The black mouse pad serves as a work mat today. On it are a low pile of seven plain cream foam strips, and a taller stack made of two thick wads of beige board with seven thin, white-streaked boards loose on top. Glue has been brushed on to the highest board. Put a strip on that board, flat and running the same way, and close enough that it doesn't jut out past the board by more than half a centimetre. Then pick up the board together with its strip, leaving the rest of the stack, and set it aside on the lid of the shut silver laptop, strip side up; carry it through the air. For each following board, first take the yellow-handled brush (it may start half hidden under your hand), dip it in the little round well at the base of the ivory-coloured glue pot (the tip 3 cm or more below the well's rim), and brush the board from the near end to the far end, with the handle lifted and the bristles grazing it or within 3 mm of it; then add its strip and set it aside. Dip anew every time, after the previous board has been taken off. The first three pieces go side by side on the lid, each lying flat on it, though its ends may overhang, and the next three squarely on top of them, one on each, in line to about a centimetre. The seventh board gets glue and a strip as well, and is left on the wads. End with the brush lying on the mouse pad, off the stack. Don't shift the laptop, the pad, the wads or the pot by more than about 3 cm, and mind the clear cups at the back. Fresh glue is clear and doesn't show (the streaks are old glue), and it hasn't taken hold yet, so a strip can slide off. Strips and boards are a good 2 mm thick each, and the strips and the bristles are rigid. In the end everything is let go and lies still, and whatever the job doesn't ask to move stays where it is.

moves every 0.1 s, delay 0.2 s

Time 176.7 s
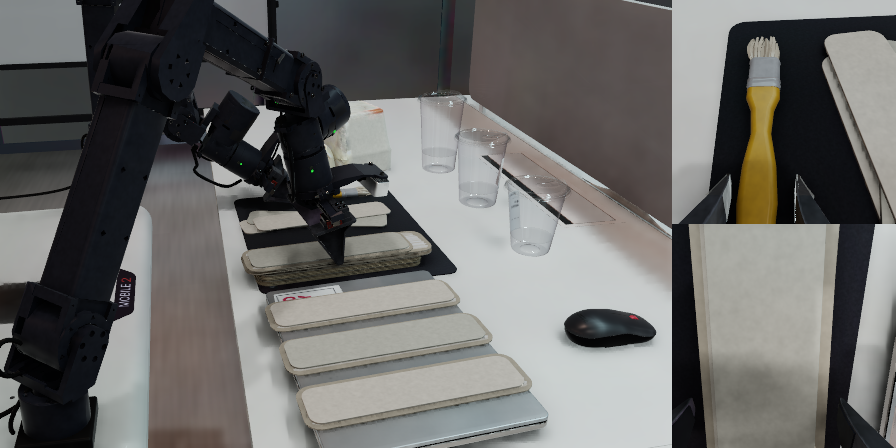C525 R499617479524597506528500404080 L488622545581557514517501401036

R500500500500500500490 L499501503500499501478
R500500500499500500494 L499501502500499501479
R500500500500500500495 L498501502501499501479
R500501500500500500495 L499501502
R500501500500500501505 L499501502
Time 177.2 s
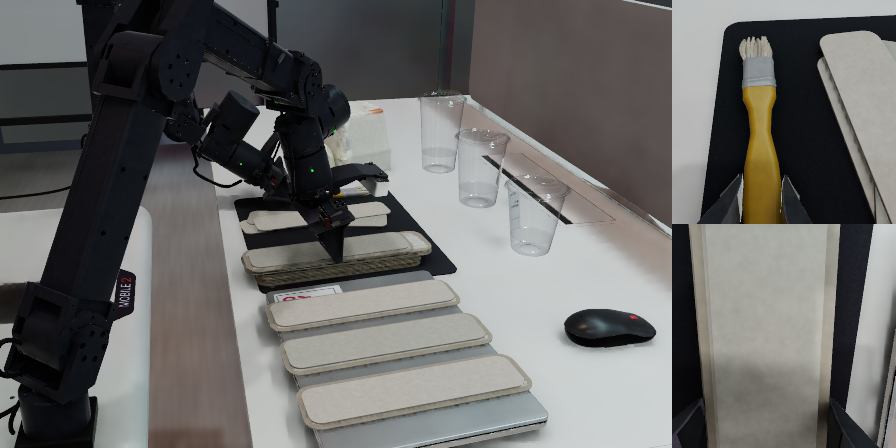C525 R499617479524597506527500404069 L488622544581557513516500401022

L499501502
L498498502
L497496502
L497490501
L498486498
L502486496498502497490
L506483494498503495490
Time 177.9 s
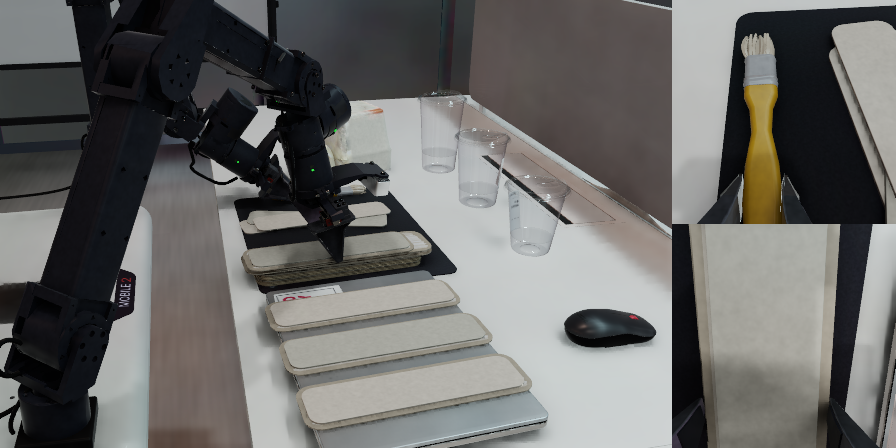C525 R499617479523597506527500404069 L485622546578561517519503402022

L508481493498503494490
L509479493498503493490
L511477493498503492490
L512476493498504492490
L512477493498503492490
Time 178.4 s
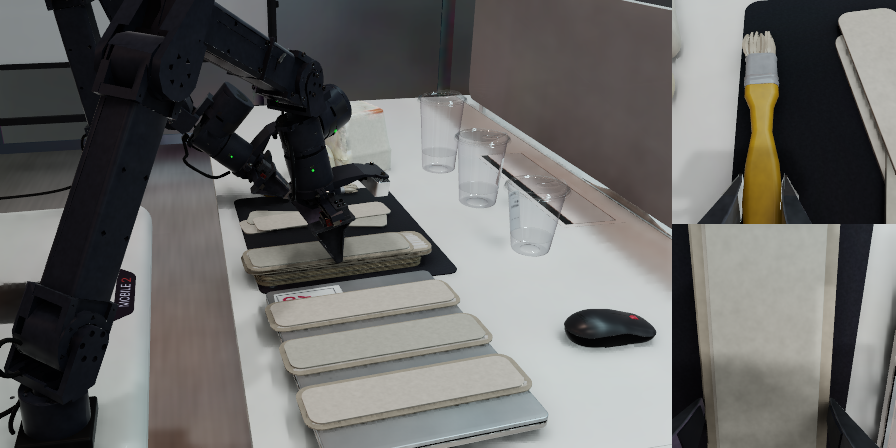C525 R499617479523597506527500404069 L482620547576563518520504402021

L513480493497503492490
L513482493497503492490
L514482493498504491490
L515482493498503491490
L515482493498503491490
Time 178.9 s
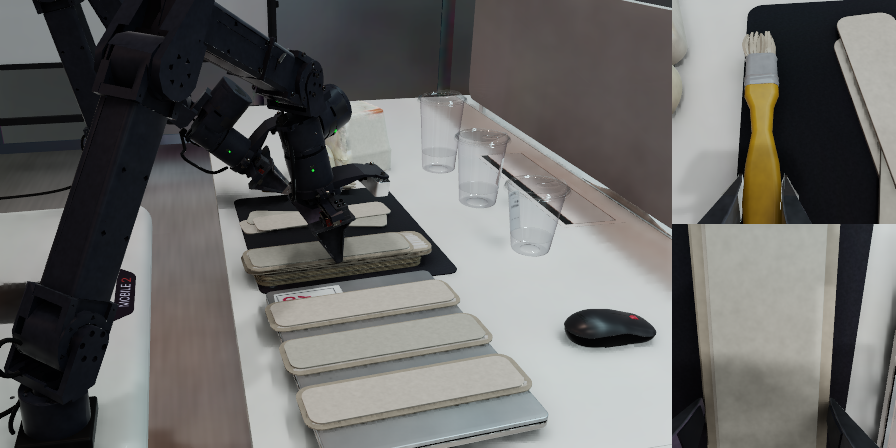C525 R499617479523597506527500404069 L481619546575563518520504402021

L515482493498503491490
L512485494498503493490
L507491496498502495490
L504495498499501497490
L502498499
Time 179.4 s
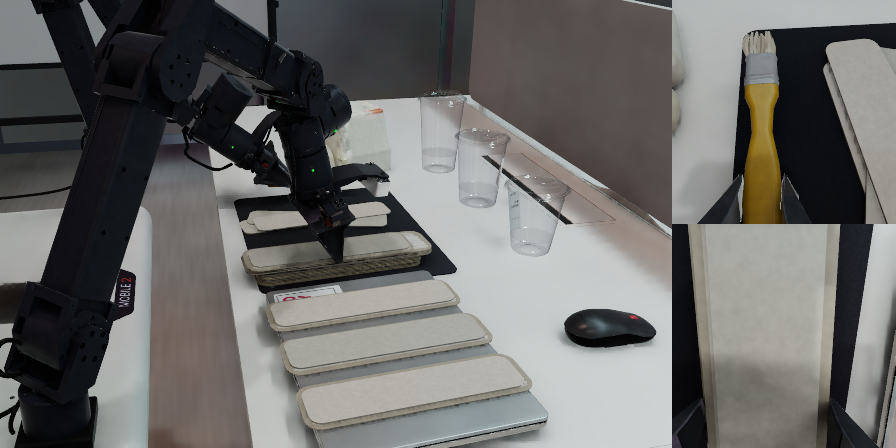C525 R499617479523597506527500404069 L485615545580558515518501402021

hold
hold
hold
R500496500
R500492500
R500484499
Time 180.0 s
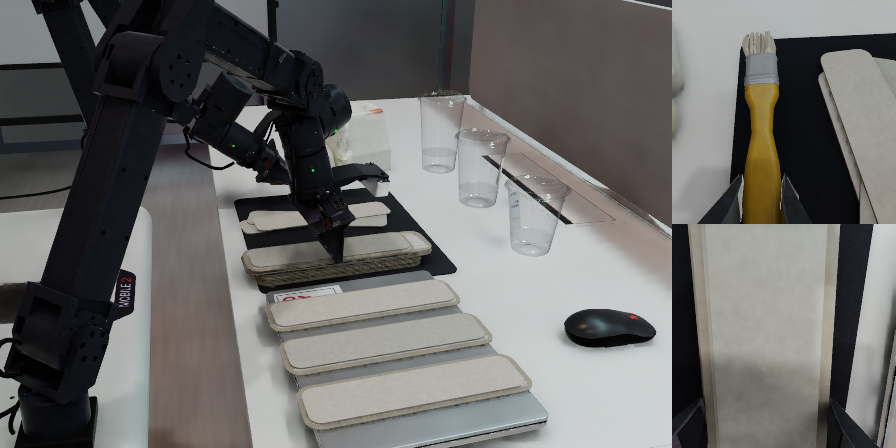C525 R499617479523597506527500404069 L485614545581557515518501402021

R500477497
R502471491
R504467486
R502478489
R500490495
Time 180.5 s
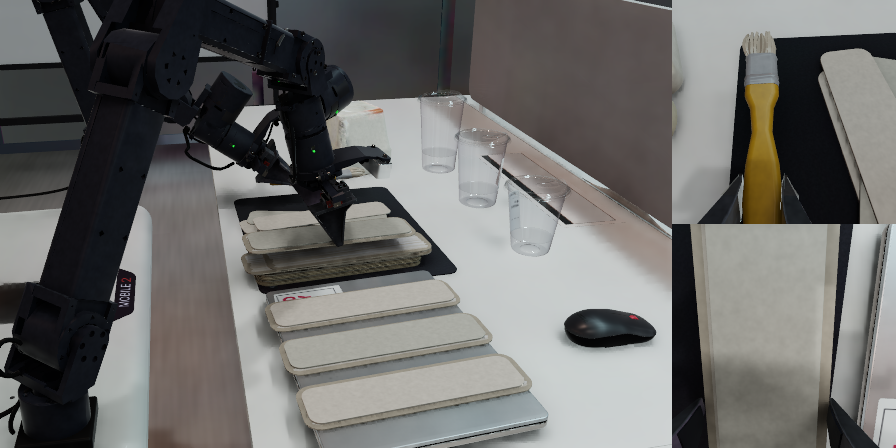C525 R500607477523597506527500404069 L485614545581557515518501402021

R499498499
R499498500
R499498500
R499498500
R499498500
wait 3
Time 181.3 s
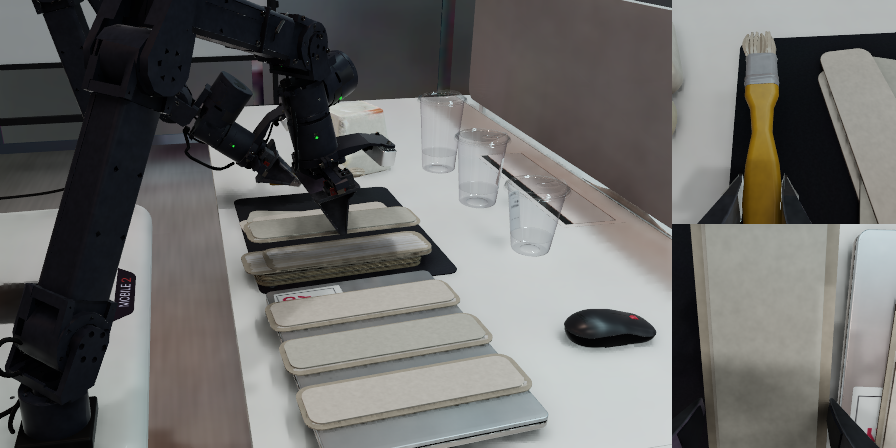C525 R500605476523597506527500404069 L485614545581557515518501402021

hold
R502500492 L496494500499499504490
R504501484 L492487501498498507490
R508501474 L487480504497497513490
R511501468 L481479505496495518490
R512501465500501499500 L478478507495494521490
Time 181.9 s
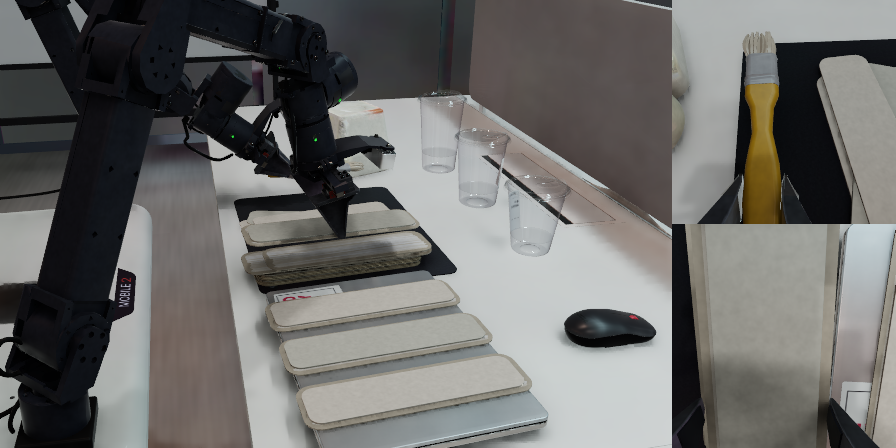C525 R501605470522597506527500404069 L484608545577562515519500402021

R511502465 L476479510495494523490
R510502466 L478480513494494523490
R511502466 L479480514494494522490
R511502466 L481482516494494522490
R511502466 L483481517494495522490
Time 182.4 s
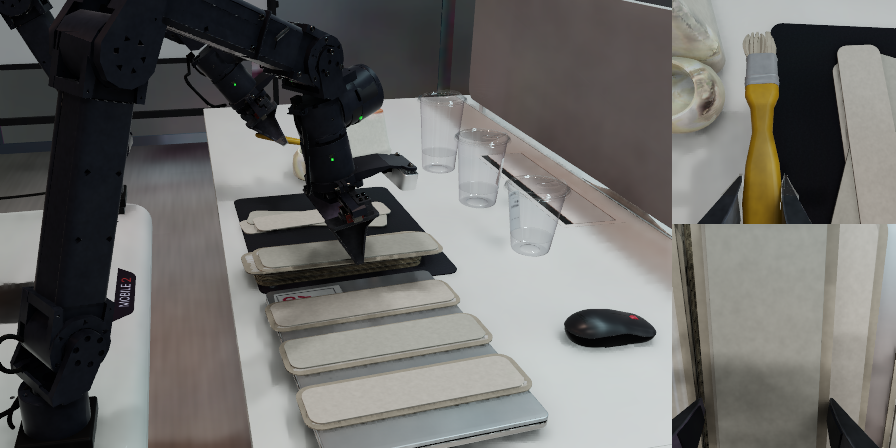C525 R506606454523597505525499403069 L478596550557581515528498404021

R510502465 L486482519494495522490
R510502465 L487482520494496522490
R510502465500500499500 L488485520495496521490
R511503466 L489487520495496520490
R511503466 L490490517495497517490
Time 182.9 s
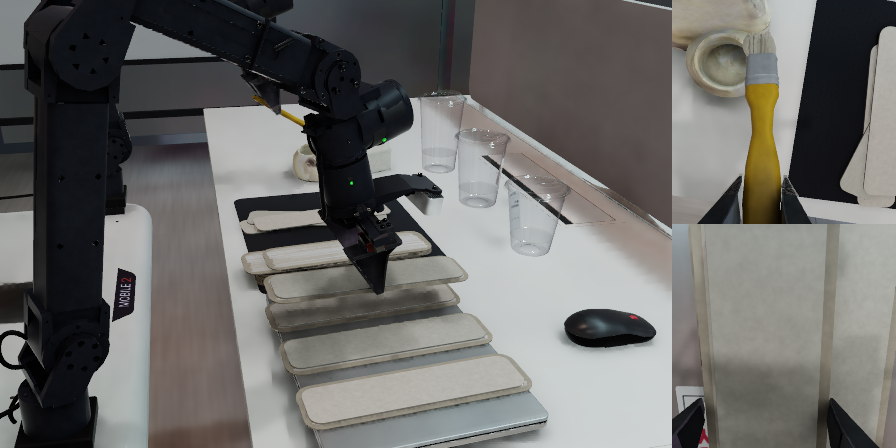C525 R511606434523597505524500403069 L475585561527596510539498408021

R510503466 L491492514496498514490
R510502465 L492495506497500509490
R510502465 L492498500498501506490
R510503465 L493499498499501504490
R510504466500499500500 L494499498
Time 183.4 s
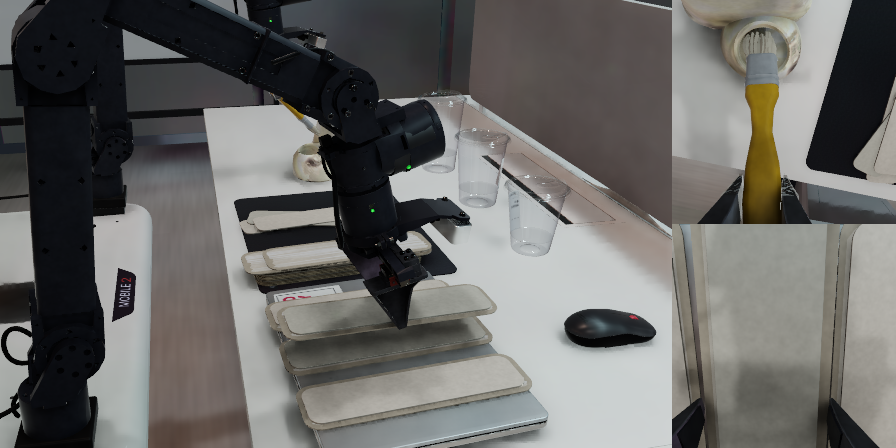C525 R516607417523597505524500403069 L474582567511599506543500410021

R507503480 L494499498
R506507484 L494499498
R506510485 L496499499
R506512482 L498499499
R504508490
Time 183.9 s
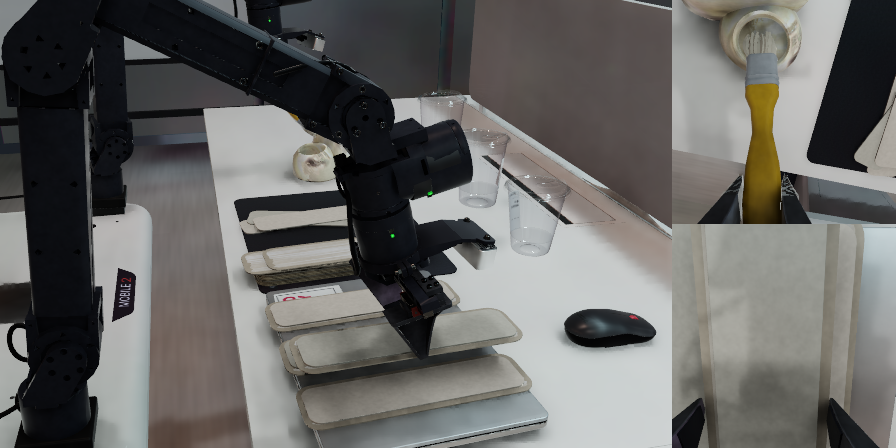C525 R520609405524597506524500403069 L473582567509599505542500409021

R503510495
R503512496
R502513496
R502510496
R502507498
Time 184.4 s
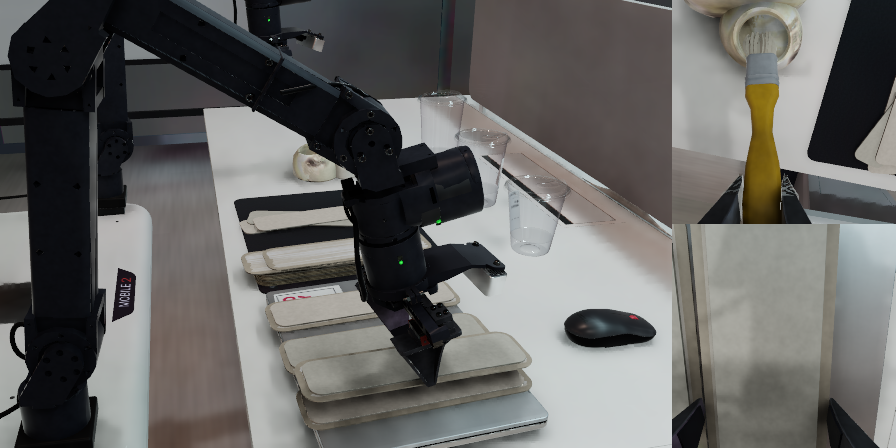C525 R521613401523597505525499403069 L472582567509600505542501409021

R502508499
R502509500
R501511500
R501509500
R501506500
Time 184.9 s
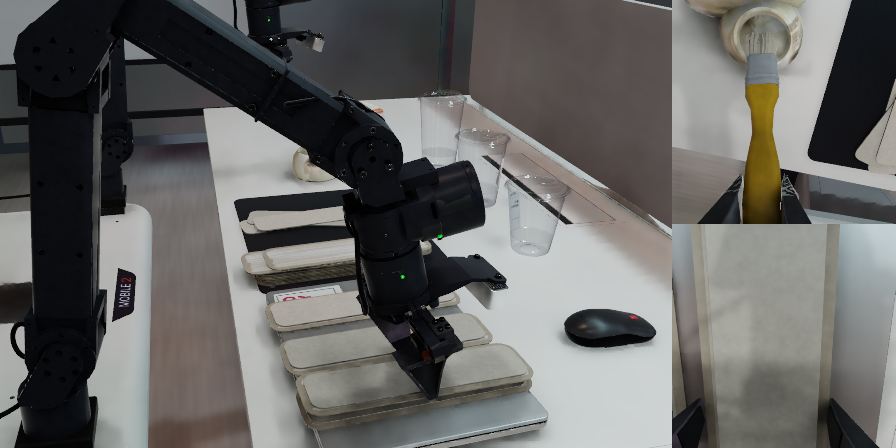C525 R521616401524597505525499403069 L472582567509600505542501409021

R502503500
R501503500
R501503500
R501502500
hold
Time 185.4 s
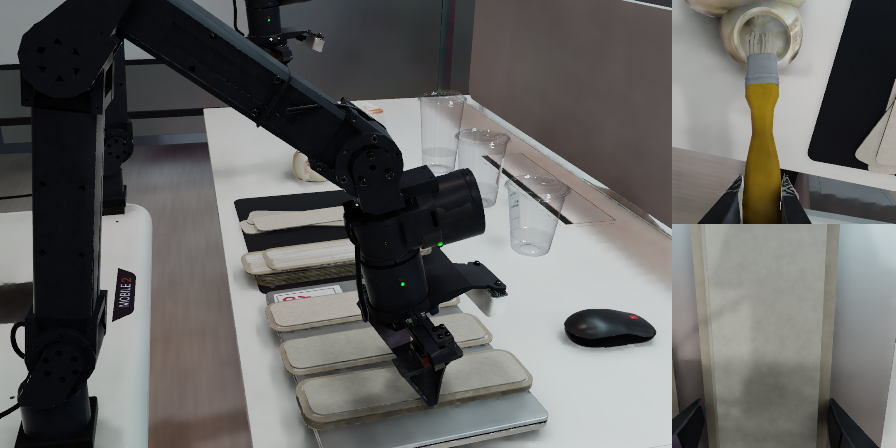C525 R521617401523597506525500403069 L472582567509600505542501409021

hold
hold
R500500500500501500514 L503506502499500503490
R500500500500501500512 L507512504497500506490
R500500500500500500507 L511520505496500509490
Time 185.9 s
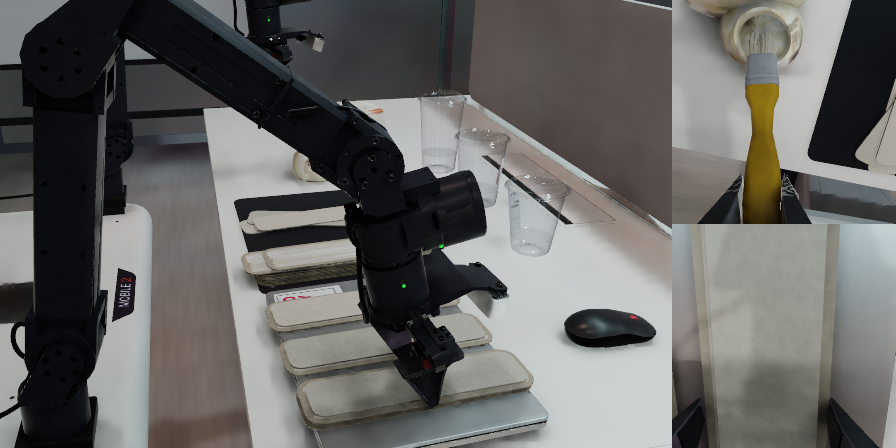C525 R521617401523597506525500403073 L473582567508600505542501409021

L512523505495500511490
R500493500 L511521504495500510490
R500486500 L508517503495500509490
R500477506 L505512502496500507490
R500471512 L504511501497500506490
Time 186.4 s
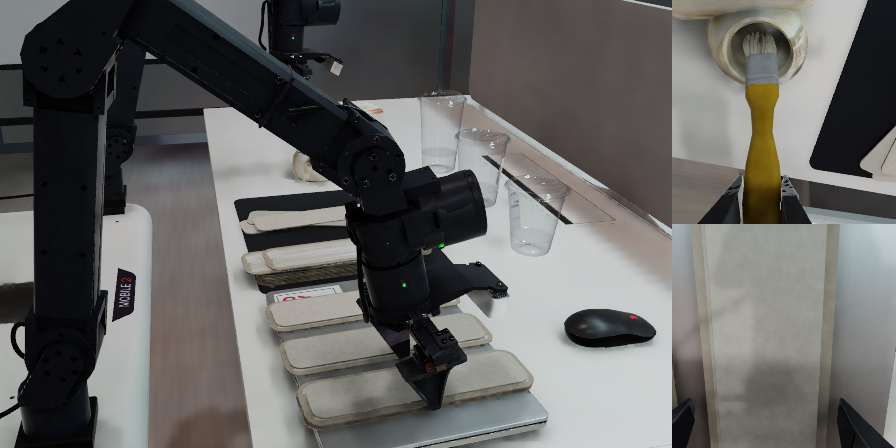C525 R521616401523597506525500403080 L478591570493600498542501409021

R499476521 L501506500498500504490
R498483527 L499503499
R499488530 L499501498
R500489530499500501500
R500491529 L495495497500500498490
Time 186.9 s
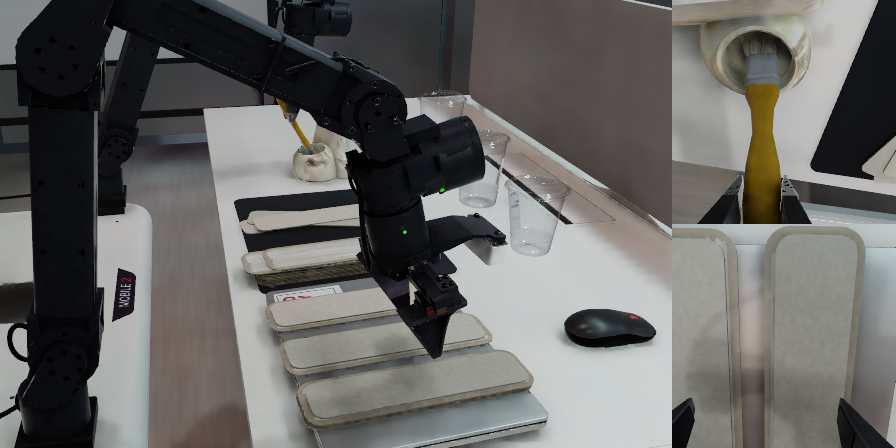C525 R522606411524597507526501403080 L480594570489599496542501409021

R500490529 L491489496501500495490
R500490529 L488478494504500489490
R500491528 L486472493505500485490
R500495516 L486476486505503486490
R499498504 L487483479504506488490
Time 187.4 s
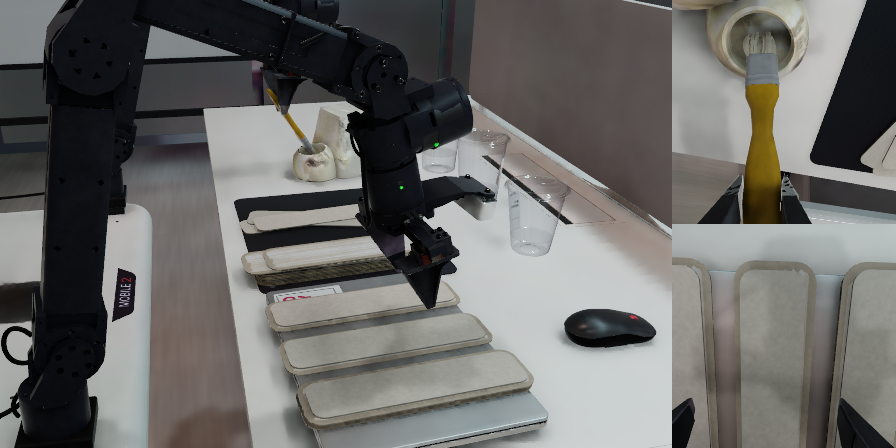C525 R522601427523597507527500404080 L475586568500600501542501409021

R500499497 L491494471501510493490
R500499497 L494501468500512495490
R500499498 L495506466499513497490
R500499498 L495506465499513497490
R500499498 L495505465499513497490
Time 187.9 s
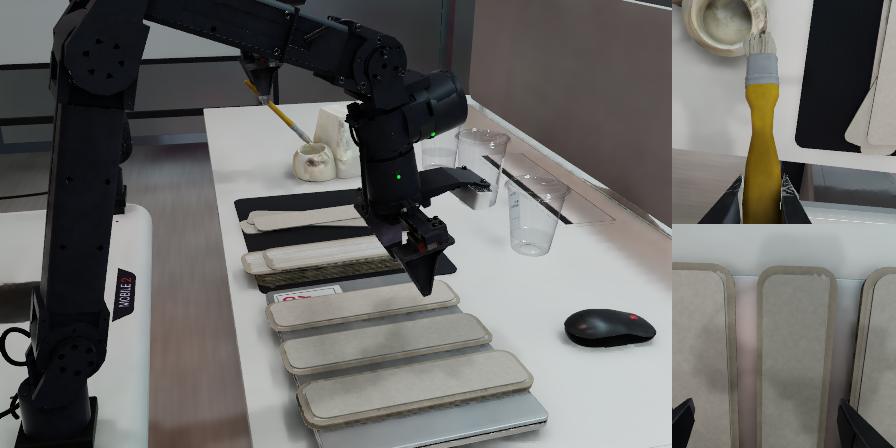C525 R522601429523597506527500404080 L469583555511599503529500404021

L495505465499513497490
L495505465499512497490
L494505465499512497490
L494505466499512497490
L494505466500511497490
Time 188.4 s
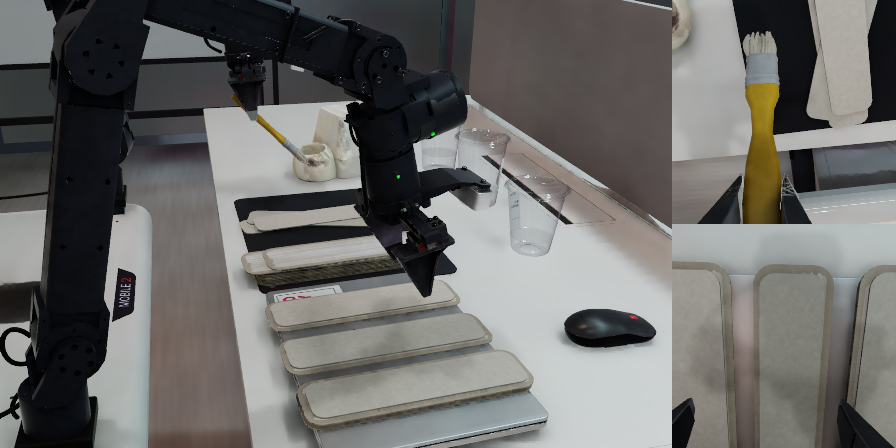C525 R522601428523597506526499404080 L466585537514599500506499400021

L495505466500511497490
L495505467500511497490
L495506467499511496490
L494506466499511496490
L495505465499511497490
